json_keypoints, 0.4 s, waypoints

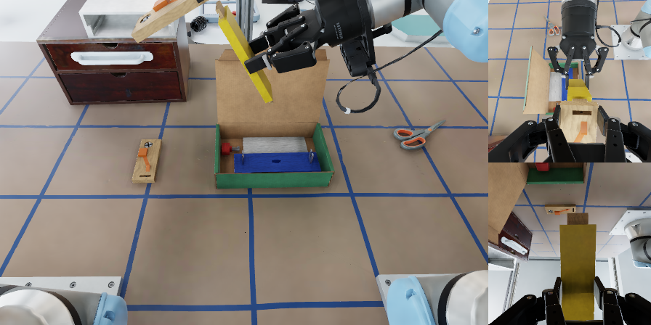R 356 5 330, 1 88 -47, -100 -1 -4, 44. L 358 74 434, 3 -47 -88, -100 0 -3, 52. Camera -78 32 577, 65 -3 -76, -2 -100 2
{"right": {"points": [355.4, -100.5, 386.7, 388.5, 5.7, 331.4, 324.4, 4.9, 328.8]}, "left": {"points": [354.6, 130.2, 539.8, 321.5, 73.7, 432.9, 393.8, 74.0, 434.8]}}

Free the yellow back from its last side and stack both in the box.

{"right": {"points": [355.5, -100.7, 386.5, 368.7, 5.3, 330.6, 344.3, 5.0, 329.6]}, "left": {"points": [354.0, 132.9, 546.3, 341.1, 76.3, 439.9, 374.0, 76.4, 441.0]}}
